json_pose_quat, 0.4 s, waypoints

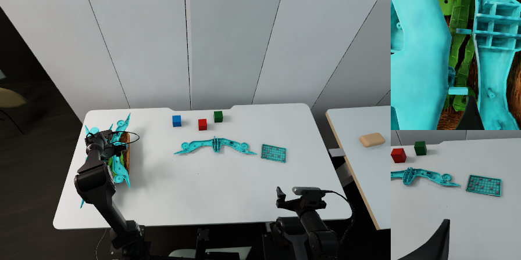R 107 -318 273, 84 -4 -53, -7 -100 -4, 100. L 374 435 133, 19 3 -98, 20 -98 1, 51. Camera -147 49 1095, 56 -2 -83, -6 -100 -2
{"right": {"position": [0.107, -0.318, 0.273], "rotation": [0.001, -0.875, 0.038, -0.483], "gripper": 0.100}, "left": {"position": [0.374, 0.435, 0.133], "rotation": [0.006, -0.991, -0.099, -0.095], "gripper": 0.051}}

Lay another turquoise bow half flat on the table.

{"left": {"position": [0.377, 0.436, 0.113], "rotation": [0.006, -0.990, -0.099, -0.100], "gripper": 0.052}}
